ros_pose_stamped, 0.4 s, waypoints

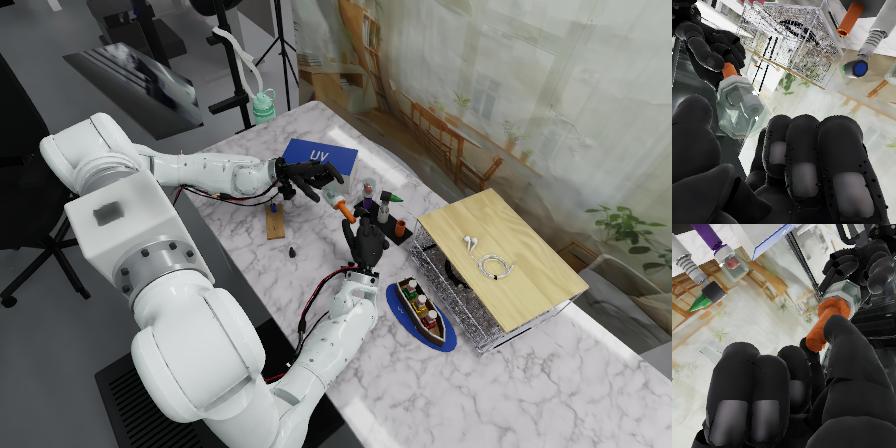R 425 1 226, 0 98 19, -94 6 -34, 15, tips 6 -128 191, 20 -143 182, 11 -119 114, 15 -111 103, 21 -115 96. L 431 100 232, 0 -97 -26, 94 -9 34, 60, tips -48 119 204, -38 187 204, -11 118 119, -7 114 105, 2 117 92. Camera 42 -428 964, 37 47 -80, 79 -61 0
right_pose: {position: {x: 0.4248, y: 0.0014, z: 0.2264}, orientation: {x: -0.522, y: 0.361, z: 0.442, w: 0.634}}
right_gripper: {position: 0.0145}
right_thumb: {thumb_x: 0.0065, thumb_y: -0.1284, thumb_z: 0.1906}
right_index: {index_x: 0.0199, index_y: -0.1432, index_z: 0.1822}
right_middle: {middle_x: 0.0106, middle_y: -0.1191, middle_z: 0.1136}
right_ring: {ring_x: 0.0149, ring_y: -0.1108, ring_z: 0.1030}
right_little: {little_x: 0.0208, little_y: -0.1146, little_z: 0.0961}
left_pose: {position: {x: 0.4313, y: 0.1001, z: 0.2320}, orientation: {x: 0.650, y: 0.453, z: -0.346, w: 0.502}}
left_gripper: {position: 0.0598}
left_thumb: {thumb_x: -0.0482, thumb_y: 0.1192, thumb_z: 0.2042}
left_index: {index_x: -0.0382, index_y: 0.1866, index_z: 0.2038}
left_middle: {middle_x: -0.0112, middle_y: 0.1180, middle_z: 0.1189}
left_ring: {ring_x: -0.0072, ring_y: 0.1144, ring_z: 0.1052}
left_little: {little_x: 0.0020, little_y: 0.1172, little_z: 0.0921}

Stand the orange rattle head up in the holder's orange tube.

right_pose: {position: {x: 0.4248, y: 0.0013, z: 0.2263}, orientation: {x: -0.521, y: 0.361, z: 0.443, w: 0.634}}
right_gripper: {position: 0.0000}
right_thumb: {thumb_x: 0.0061, thumb_y: -0.1283, thumb_z: 0.1907}
right_index: {index_x: 0.0198, index_y: -0.1436, index_z: 0.1825}
right_ring: {ring_x: 0.0147, ring_y: -0.1110, ring_z: 0.1028}
right_little: {little_x: 0.0207, little_y: -0.1147, little_z: 0.0961}
left_pose: {position: {x: 0.4310, y: 0.0950, z: 0.2313}, orientation: {x: 0.651, y: 0.452, z: -0.346, w: 0.502}}
left_gripper: {position: 0.0619}
left_thumb: {thumb_x: -0.0474, thumb_y: 0.1196, thumb_z: 0.2042}
left_index: {index_x: -0.0375, index_y: 0.1858, index_z: 0.2038}
left_little: {little_x: 0.0019, little_y: 0.1173, little_z: 0.0920}
